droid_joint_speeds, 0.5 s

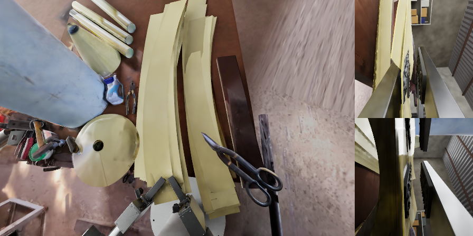R joints 81 -85 -144 -87 -145 21 51, 246 38 97, 74 67 6, -5 -3 100, 9. L joints -37 -98 118 -109 -137 30 80, 235 77 96, 84 -54 5, -6 -1 100, 9. Camera 301 -65 694, 30 19 -94, 16 -98 -15

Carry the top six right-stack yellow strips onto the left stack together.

[0.25, -0.03, 0.00, -0.09, 0.23, -0.35, -0.05, 1.00, 0.00, -0.05, -0.03, -0.16, -0.04, -0.16, -0.02, 1.00]
